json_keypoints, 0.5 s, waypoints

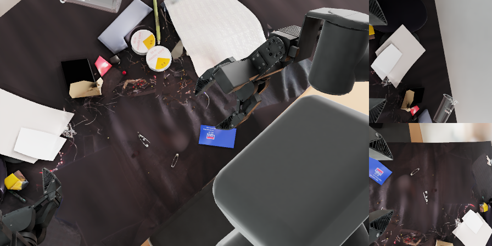R 260 -62 145, 5 61 -79, 99 -10 -1, 81. L 366 327 204, 76 -22 -60, -25 -97 4, 108. Camera 138 91 1028, 14 -11 -98, -60 -80 0
{"right": {"points": [253.8, -136.2, 239.3, 210.2, -57.4, 145.3, 310.6, -67.5, 144.3]}, "left": {"points": [274.4, 353.5, 276.7, 349.9, 264.8, 206.5, 382.3, 388.5, 201.8]}}

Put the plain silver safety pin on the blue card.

{"right": {"points": [246.3, -56.8, 212.5, 189.6, 2.8, 114.4, 277.0, 18.6, 113.7]}}
